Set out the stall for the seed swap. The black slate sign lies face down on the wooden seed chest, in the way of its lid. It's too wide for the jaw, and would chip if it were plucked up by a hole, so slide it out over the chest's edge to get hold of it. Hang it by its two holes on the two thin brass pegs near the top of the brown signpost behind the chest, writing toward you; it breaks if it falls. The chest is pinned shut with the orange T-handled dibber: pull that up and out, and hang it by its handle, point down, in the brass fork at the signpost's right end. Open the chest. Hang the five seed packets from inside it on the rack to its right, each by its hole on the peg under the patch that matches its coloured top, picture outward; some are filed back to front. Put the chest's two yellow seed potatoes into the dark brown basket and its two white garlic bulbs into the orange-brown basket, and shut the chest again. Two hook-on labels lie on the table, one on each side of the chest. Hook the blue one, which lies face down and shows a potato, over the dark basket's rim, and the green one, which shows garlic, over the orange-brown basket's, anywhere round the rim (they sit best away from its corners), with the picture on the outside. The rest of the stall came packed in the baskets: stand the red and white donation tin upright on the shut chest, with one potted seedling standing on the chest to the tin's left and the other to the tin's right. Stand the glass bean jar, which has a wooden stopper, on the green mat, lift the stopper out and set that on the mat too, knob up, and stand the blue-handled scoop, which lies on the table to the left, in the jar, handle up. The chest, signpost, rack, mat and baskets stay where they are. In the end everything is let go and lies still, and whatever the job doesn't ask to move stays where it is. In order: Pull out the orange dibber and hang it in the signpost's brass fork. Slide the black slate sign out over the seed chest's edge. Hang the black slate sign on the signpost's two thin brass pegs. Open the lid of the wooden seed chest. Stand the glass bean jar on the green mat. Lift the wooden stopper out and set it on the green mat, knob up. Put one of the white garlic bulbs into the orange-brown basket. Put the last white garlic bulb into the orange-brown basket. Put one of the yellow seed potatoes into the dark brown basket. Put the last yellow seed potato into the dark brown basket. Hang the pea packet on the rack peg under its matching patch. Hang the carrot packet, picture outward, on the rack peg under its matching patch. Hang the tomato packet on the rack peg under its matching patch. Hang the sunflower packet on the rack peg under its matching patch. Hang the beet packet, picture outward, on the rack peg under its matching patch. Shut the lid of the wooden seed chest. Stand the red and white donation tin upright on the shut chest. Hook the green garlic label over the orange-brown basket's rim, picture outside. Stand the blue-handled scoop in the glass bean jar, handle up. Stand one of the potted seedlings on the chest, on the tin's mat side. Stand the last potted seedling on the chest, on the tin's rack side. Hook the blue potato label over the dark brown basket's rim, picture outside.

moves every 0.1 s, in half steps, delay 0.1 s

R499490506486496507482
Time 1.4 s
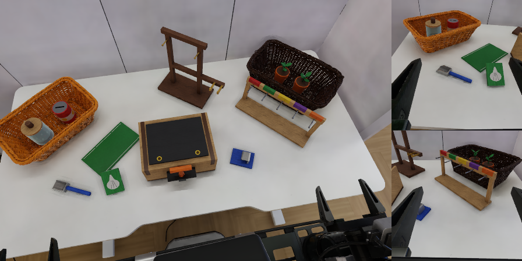C562 R581635289484497599599499516098 L416637257479503598598494521099

R496482511472494517482
R484474519466490518490
R483476525465492513500
R475476534461494510500
R462474537460492508500
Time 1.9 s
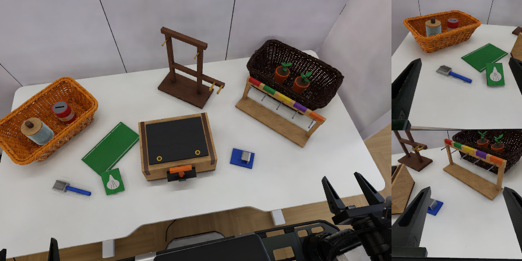C562 R580630293479518596597516518081 L416637257479503598598494521099

R458478545463498503500
R448480545465500499500
R428486532472488496500
R427490530479490494500
R433496527483498492500
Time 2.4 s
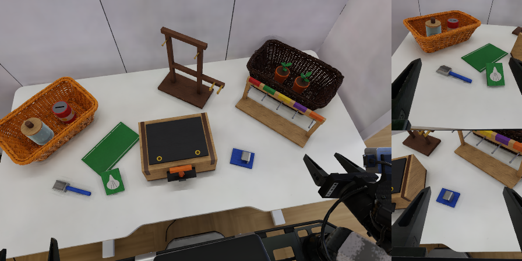C562 R569625303478543588596524513081 L416637257479503598598494521099

R425494526484498491500
R446500516487498491500
R447502510491498492500
R437502508493500493500
R420504510494498491500
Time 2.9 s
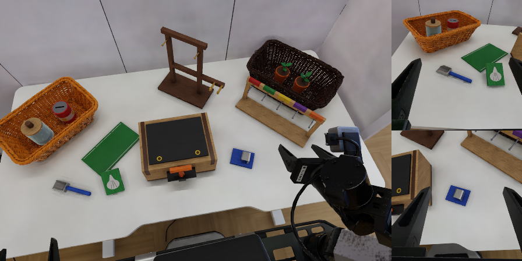C562 R555624308482553583598520509081 L416637257479503598598494521099

R444506505496496491500
R447508499498496491500
R438508495500500492500
R422512494500498490500
R446512493500496492500
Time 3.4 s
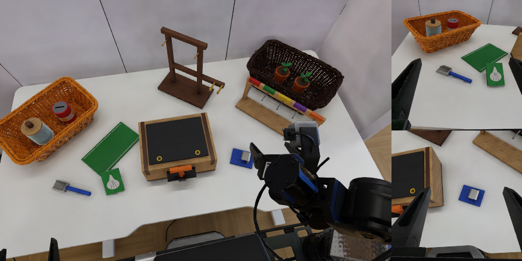C562 R540625309485555582599514508081 L416637257479503598598494521099

R447512487501496494500
R440512484503498495500
R423518478504494491500
R448516485502496492500
R451518480503496495500
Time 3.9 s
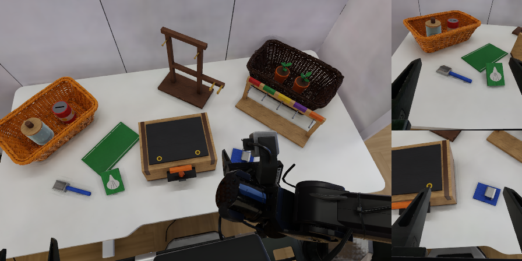C562 R525628306487555583599508510081 L416637257479503598598494521099

R446520475507496495500
R431526466507492493500
R454522476506494493500
R455524479505496495500
R448530477507496497500
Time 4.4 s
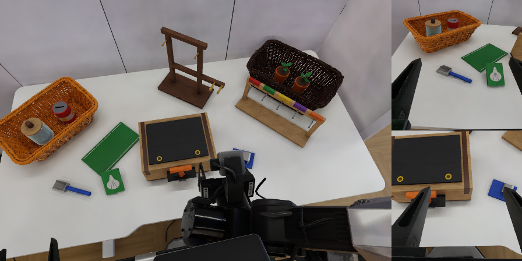C562 R513633301487551585599504513081 L416637257479503598598494521099

R437538471507494495500
R457530479505496495500
R460534486
R455542491504498501500
R449550492504496499500
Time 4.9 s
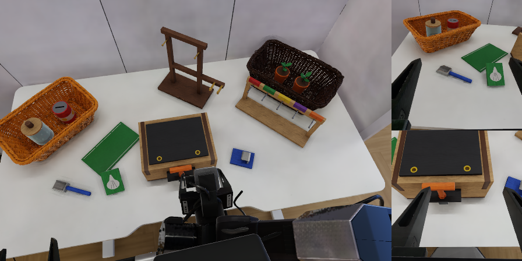C562 R502640297486547587599501515081 L416637257479503598598494521099

R465542493
R476534499
R481532504
R484530507
R489530506
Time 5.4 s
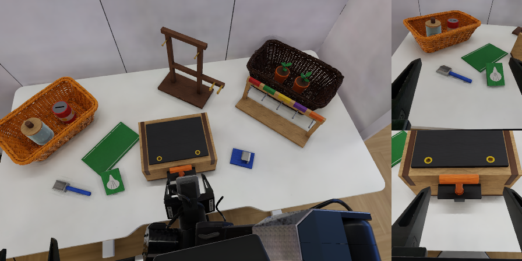C562 R494649297484546587599501517081 L416637257479503598598494521099

R493526505
R495520503
R495518503
R495518503
R495518503
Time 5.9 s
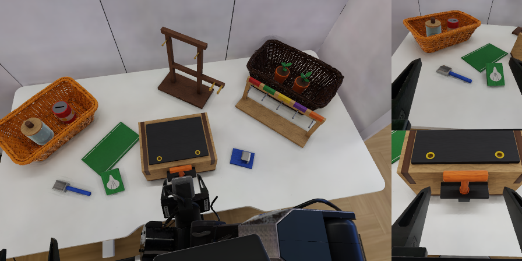C562 R492653298484546588599501517081 L416637257479503598598494521099

R497518504
R498512502
R500506500
hold
hold
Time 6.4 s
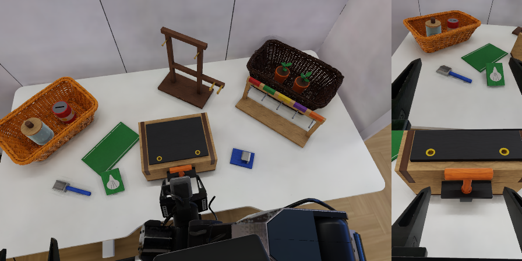C562 R491656298485546588599501517081 L416637257479503598598494521099

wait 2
R499510516
R498516528
R501520533
R501518527
R500514520
R501512516
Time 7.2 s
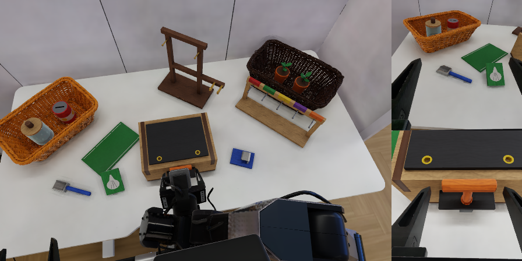C562 R490658304485545588599500517081 L416637257479503598598494521099

R501510515
R501510515
R501510515
R499510514
R500508508
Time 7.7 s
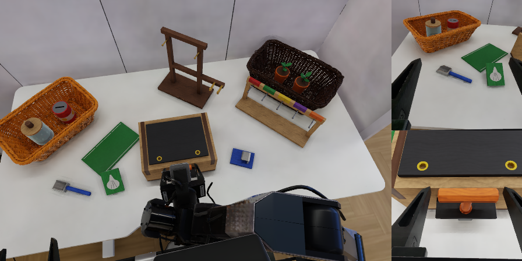C562 R490660308485545588599500517081 L416637257479503598598494521099

R502506502
hold
hold
hold
R500502498500500500460
R500502500502500500460
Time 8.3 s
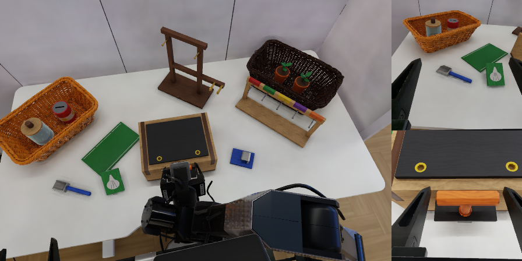C562 R490661309485545588599500517074 L416637257479503598598494521099

R500502500502500500460
R500502500500500498460
R500502500500500498460
R500500500500500500460
R500464500
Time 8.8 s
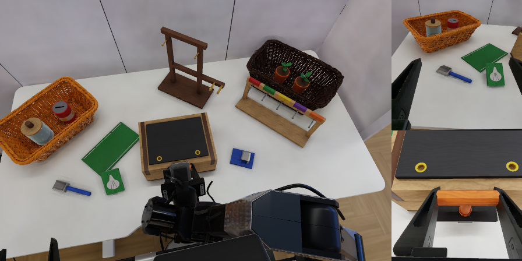C562 R490661309485545588599501517060 L416637257479503598598494521099

R500424500
R504398501
R505384503501502504490
R538398516501512504490
R566408528503520505490
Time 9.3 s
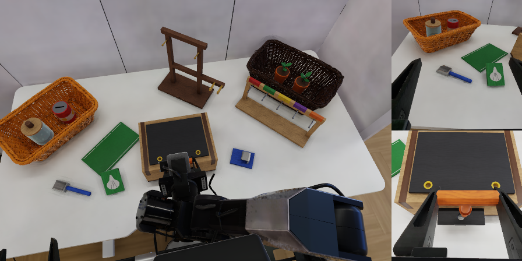C562 R492645309487547587599498516060 L416637257479503598598494521099

R570432545504522503490
R554452554501522504490
R549464559501524504490
R531476537502516502490
R524484542502516502490
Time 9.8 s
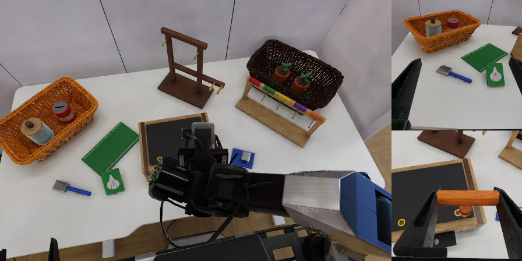C562 R506633319502546589600499498060 L416637257479503598598494521099

R525488556502520502490
R530488573502526502490
R521492549502518500490
R517496548502516502490
R517502559502520502490
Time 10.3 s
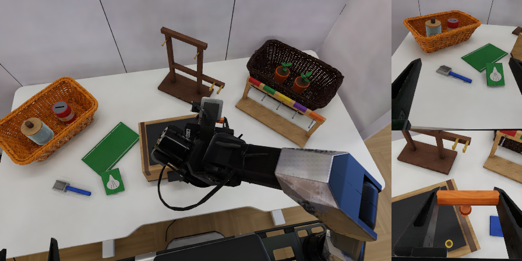C562 R511632332515545588599500483060 L416637257479503598598494521099

R521504576502524502490
R514504550500516500490
R511510547500514500490
R507520557502516500490
R508526569502518502490
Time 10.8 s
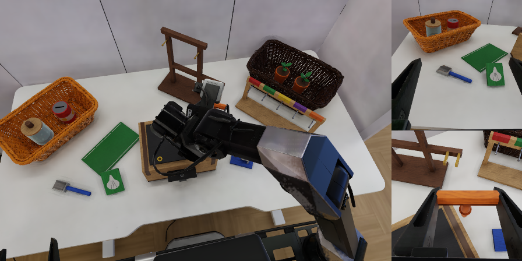C562 R514634345527546585595500469060 L416637257479503598598494521099

R509520547500512500490
R502524541502510500490
R497534546502510500490
R494538552502510502490
R500534539500508500490
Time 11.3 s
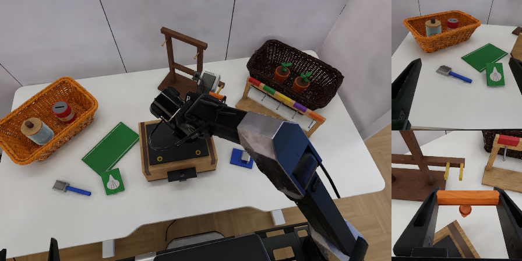C562 R514643357536545582592500460060 L416637257479503598598494521099

R500524531502506500490
R497518526502506500490
R497514526
R500516522500504502490
R500512518
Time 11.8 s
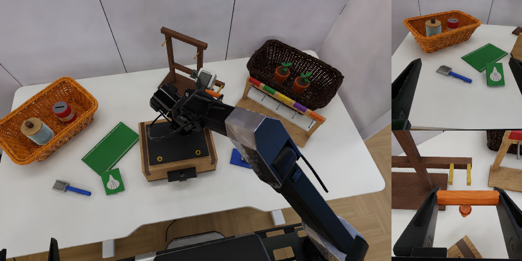C562 R514650364540545580590500456060 L416637257479503598598494521099

R499506514502504500490
R498504512
R498506512
R500504512
R500502512502502502490
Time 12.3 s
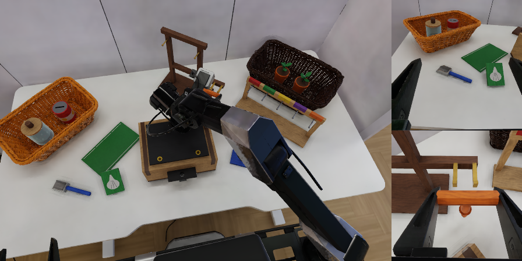C562 R513653367541545579589499454060 L416637257479503598598494521099

R500500508
R501496504
R502494502
R502492502
R502492502
R502492502
R500494500
R500496500
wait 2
R509500516
R517500528500500498490
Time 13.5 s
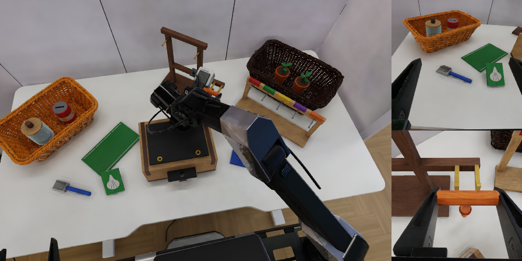C562 R513654369542545579588500453060 L416637257479503598598494521099

R520500533
R517500526
R507500514
R504506509
R504510509502500500490
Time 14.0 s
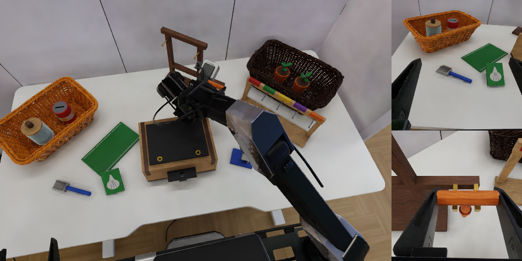C562 R517654374543544579588500453060 L416637257479503598598494521099

R506514509
R509514508
R506510509
R507508507
R503506505
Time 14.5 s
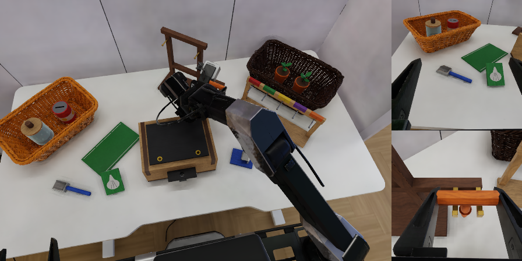C562 R518656377543543579588500453060 L416637257479503598598494521099

R502504500
hold
hold
R498502500500500498518 L505482507486506507460
R498502500500500498518 L507462514474510515460
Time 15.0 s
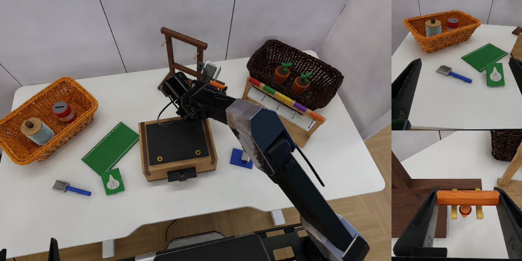C562 R519657377543543579588500452060 L416637257479505598598495521092

R498500500498500500514 L512450523470514518460
L510452529467514520460
R486488477498498500500 L510464531472514517460
R475480450496496497500 L510470533477514514464
R465470440495496497500 L510476529479512514479
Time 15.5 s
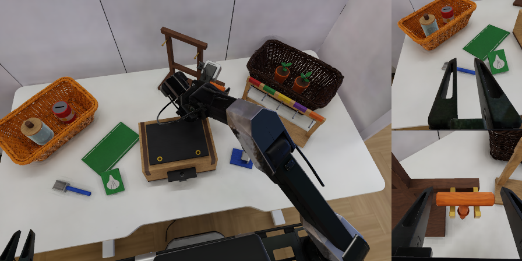C562 R518657375543545578588498452075 L418628263487526596598515509013

R468468447485488495500 L512474539476514518500
R480478457475482491500 L515472548474516519500
R498492469470480488500 L525476558471522521500
R504494480471478490500 L524480562471520521500
R509496486473476492500 L526486564471520521500
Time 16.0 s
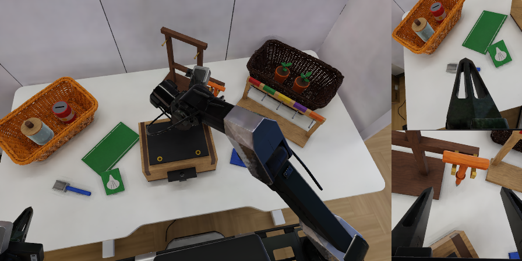C562 R512653364536556575593483467075 L421621273494544590595531491000

R513500486473476490500 L527492567471522521500
R513500486475476491500 L531498570473522521500
R511500488477474493500 L533504570475522521500
R509498494486486497500 L524504544485514513500
R511498494488486498500 L524510542485514511500
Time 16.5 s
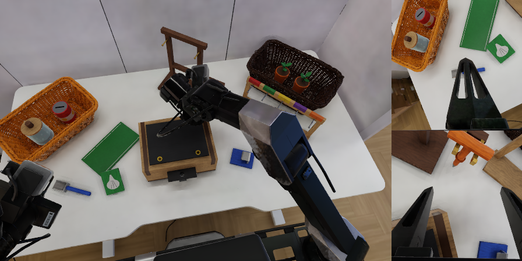C562 R514654360525569567596471494075 L428621289499562578584543467000

R506504489480476496500 L530512551480520516500
R508500491486484497500 L526512544483514511500
R509496496490484498500 L528520542483514511500
R506502491486474497500 L535522548482520517500
R510500492488482500500 L530520543485516513500
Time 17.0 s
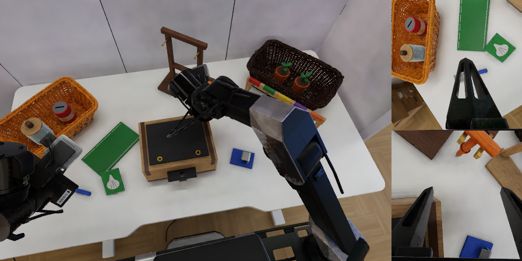C562 R515655358515577562594469516075 L434623299501572569573547450000

R512498492490482500500 L532528541485516513500
R508502491488474498500 L536530544485518515500
R508500491492480498500 L533528539485516513500
R507498493494480501500 L535536538483516513500
R506502489490474500500 L539538541485520515500
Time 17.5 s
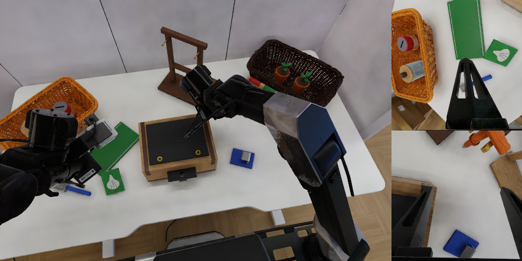C562 R516656356504582556588470537075 L441630309501581559559547434000

R510500492492480498500 L538536536487518514500
R509500494494480501500 L536544532485516513500
R506502491494474501500 L540546535483520515500
R510500492496478501500 L538542532485518513500
R509500494496478501500 L537552528485516513500
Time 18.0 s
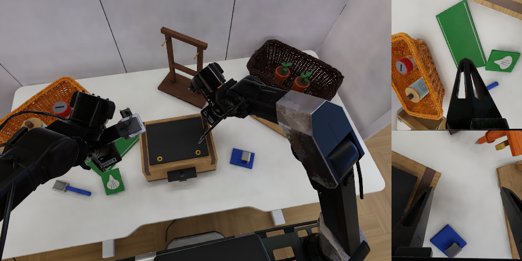C562 R517657354492586551576472558075 L450640318499588548542544421000

R508500491496474501500 L541554527485520513500
R509500494498478502500 L540550524487520512500
R510500492498478502500 L539556520485518513500
R508500491498476502500 L539560518485520515500
R507502493500478502500 L539560518485520513500
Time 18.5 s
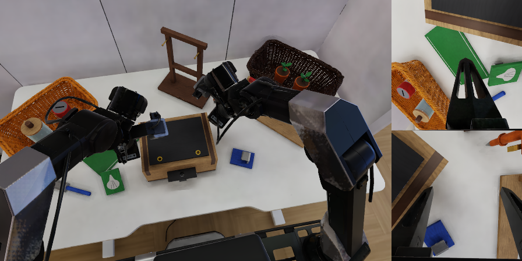C562 R518657351481587545561475575075 L458652323496592538524538411000

R508502491501472504500 L523538509491510506500
R509502487501466504500 L509512504
R513502488503464505500 L504496501
R510502490505464505500 L504494501
R513502488507466506500 L502496498
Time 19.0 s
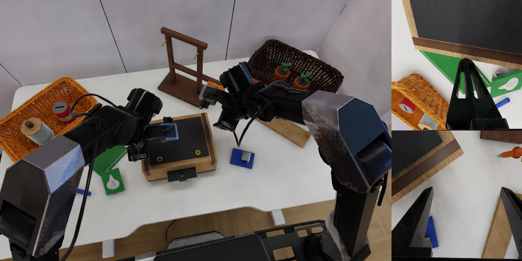C562 R518658349465585538536475590075 L462659325494594533517533407000

R511502488507466506500
R511502488509466506500
R510504490511468508500
R512504490513468509500
R512504490513468507500
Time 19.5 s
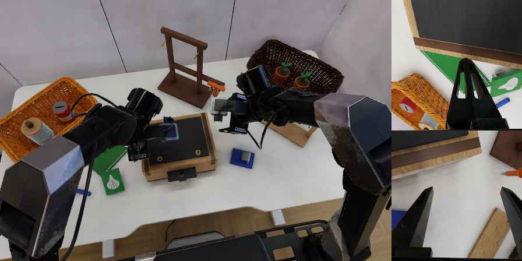C562 R520659345448579531506467594075 L462658325494594533516534407000

R510502490514468509500
R510502490516470509500
R513504488516470509500
R511504488518470510500
R510504490520472510500
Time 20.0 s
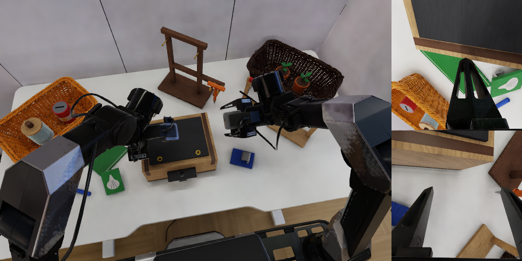C562 R521659342433570525481452586075 L462658325494594533516534407000

R510504490520474510500
R510504490520474510500
R510504490521474508500
R508506489522474511500
R508506491524476511500
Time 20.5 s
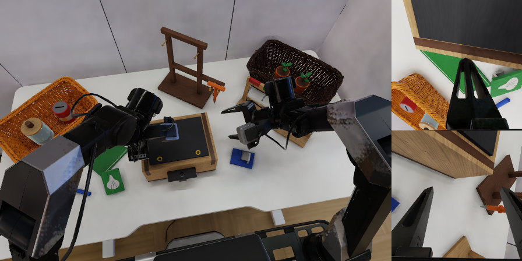C562 R523659339421558519466432566075 L462658325494594533516534407000

R510510490522478511500
R510510490522478511500
R510510492524478511500
R508510491524478511500
R508508489526480511500
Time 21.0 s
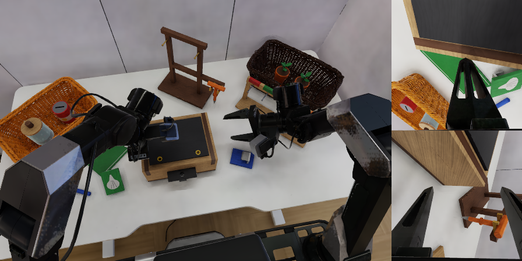C562 R525660337412545513462415538075 L462658325494594533516534407000

R508508491526482513500
R510508490526482513500
R510510490526482511500
R508508491528484514500
R508508491528484514500
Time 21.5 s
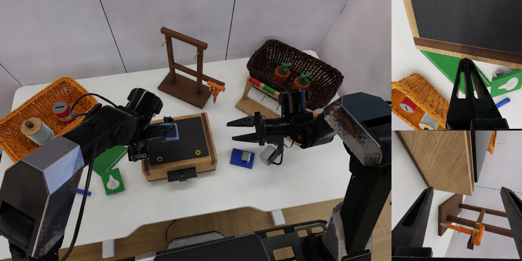C562 R526660334405531507469405506075 L462658325494594533516534407000

R505510495515490507500
R504506501
hold
hold
hold
